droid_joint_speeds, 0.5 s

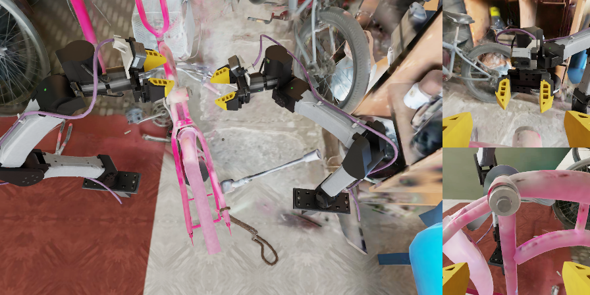R joints 47 93 81 3 -59 -5, 199 17 562, -28 96 -7, 96 27 -4, 68. L joints -52 60 89 -37 14 1, 158 138 679, 41 -90 -13, -91 -42 1, 67. Camera -264 -29 1221, 40 2 -92, 9 -100 2

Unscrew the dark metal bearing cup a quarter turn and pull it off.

[0.07, 0.09, 0.07, 0.08, 0.02, 0.05, 0.27, -0.06, 0.03, -0.07, 0.17, 0.01, -0.01, 0.29]
